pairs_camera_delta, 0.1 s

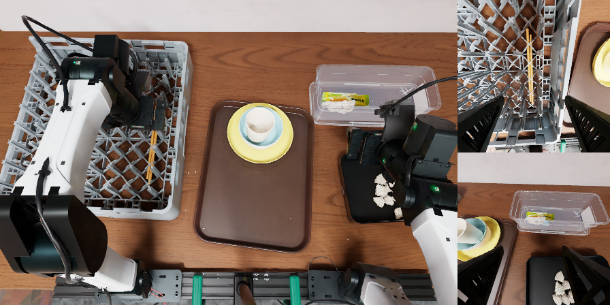R 317 -46 661, -1 -49 87, 100 -2 0, 90. L -202 -71 697, 6 19 98, 100 3 -7, 90. Camera 791, -1 -34 -94

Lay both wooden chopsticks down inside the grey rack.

R: position x=+0 y=+0 z=+0 rotation rx=-0.1 ry=+0.0 rz=+0.0 grip=+1 | L: position x=-9 y=-9 z=-14 rotation rx=+2.6 ry=-2.7 rz=+0.0 grip=+1
